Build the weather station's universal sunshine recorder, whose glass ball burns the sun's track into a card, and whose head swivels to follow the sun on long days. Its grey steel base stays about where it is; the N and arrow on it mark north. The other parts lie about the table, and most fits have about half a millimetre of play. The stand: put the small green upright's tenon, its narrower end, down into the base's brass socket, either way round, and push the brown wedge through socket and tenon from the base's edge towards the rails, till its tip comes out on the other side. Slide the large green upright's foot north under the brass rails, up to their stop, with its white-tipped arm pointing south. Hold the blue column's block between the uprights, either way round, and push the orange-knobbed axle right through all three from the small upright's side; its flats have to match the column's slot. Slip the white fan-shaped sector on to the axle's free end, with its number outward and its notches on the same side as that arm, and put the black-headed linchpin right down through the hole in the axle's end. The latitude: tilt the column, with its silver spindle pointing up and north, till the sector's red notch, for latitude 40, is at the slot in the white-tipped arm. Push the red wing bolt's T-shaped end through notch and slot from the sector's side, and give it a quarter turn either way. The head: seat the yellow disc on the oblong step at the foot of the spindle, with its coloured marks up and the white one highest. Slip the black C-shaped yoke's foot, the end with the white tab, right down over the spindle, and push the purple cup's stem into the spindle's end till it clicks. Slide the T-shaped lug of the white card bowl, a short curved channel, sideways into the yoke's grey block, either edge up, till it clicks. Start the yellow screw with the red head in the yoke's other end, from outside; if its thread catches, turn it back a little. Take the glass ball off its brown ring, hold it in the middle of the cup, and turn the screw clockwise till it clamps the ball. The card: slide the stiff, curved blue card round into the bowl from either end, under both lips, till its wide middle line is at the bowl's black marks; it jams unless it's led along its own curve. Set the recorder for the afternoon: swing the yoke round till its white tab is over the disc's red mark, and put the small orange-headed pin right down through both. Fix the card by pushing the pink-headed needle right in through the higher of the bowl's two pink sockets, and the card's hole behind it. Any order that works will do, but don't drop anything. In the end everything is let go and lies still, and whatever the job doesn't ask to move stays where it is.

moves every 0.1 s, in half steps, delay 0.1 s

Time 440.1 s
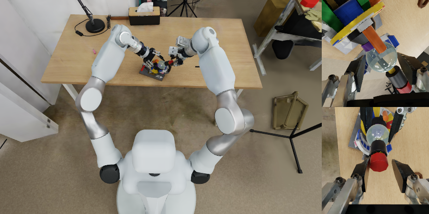C561 R517689424461584538512464593037e572645311 L505699428567574506555445563050e420666343

R497500495527476489500e538504475
R497500493525476489500e542506476
R493500493525474489500
R493500494527474489500
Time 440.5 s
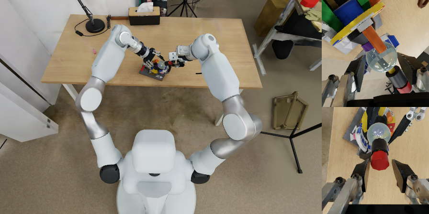C561 R517689424461579548490445583037e579646305 L505700428567574506555445563050e420666343

R495500495527476489500
R497502493525476489500
R495500493525474489500
R497500495525476489500
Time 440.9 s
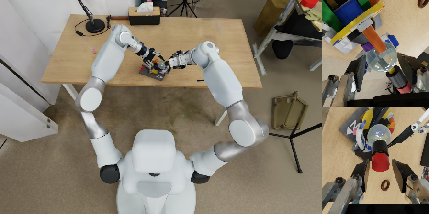C561 R516689424459572555471432567037e584646300 L505700428567574506555445563050e420666343

R499502496525476489500
R499502496525476489500
R499502496525476489500
R497502493525476489500
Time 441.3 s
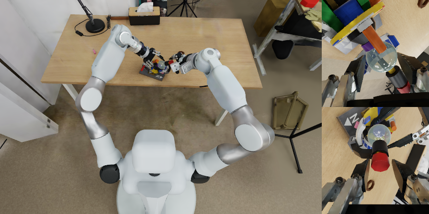C561 R516689424454565561455424547037e589648297 L505700428567574506555445563050e420666343

R499502496527476489500
R499504496527476489500
R499504494525476489500
R497502495525476489500
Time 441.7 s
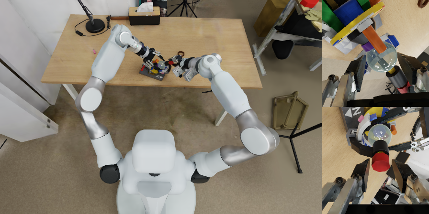C561 R516688424450557565443422525037e593650294 L505700428567574506555445563050e420666343

R499500496525476489500e542530504
R497502495525476489500e545534509
R493502494524476491500
R491502494525476489500
